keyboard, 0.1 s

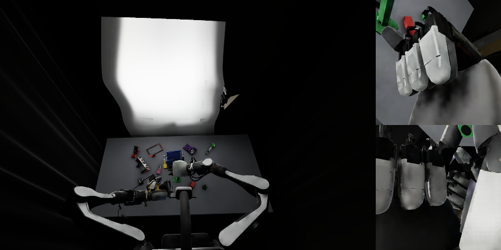R -28 1043 424, -17 98 -11, 99 16 -5, 15, tips 32 94 73, 33 53 78, 25 75 10, 40 75 -2, 55 74 -17. L -115 1041 379, 10 75 65, 94 13 -30, 39, tips 34 -106 71, 35 -41 73, 16 -73 11, 30 -72 -4, 44 -72 -18. Camera 1192, 2 79 62, 100 -3 0

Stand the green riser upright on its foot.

R> a2 f4 s2 q1 l1 x15 L> a8 f3 w1 k1 z6
